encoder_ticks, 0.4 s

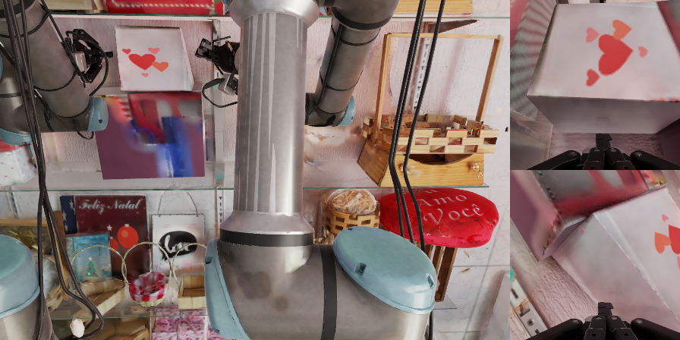R joints 84 -64 106 -224 -42 32, 681 35 346, 73 68 3, -60 62 51, 0. L joints 96 -67 111 -227 -125 -90, 661 276 342, 88 -48 3, 3 0 -100, 1. Camera -338 -59 421, 92 -5 -38, -5 -100 1
3007,1322,3255,-505,1575,2417,0,3138,1288,3317,-533,631,1021,1

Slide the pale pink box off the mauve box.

3022,1341,3228,-503,1566,2425,0,3124,1297,3304,-532,645,1027,0
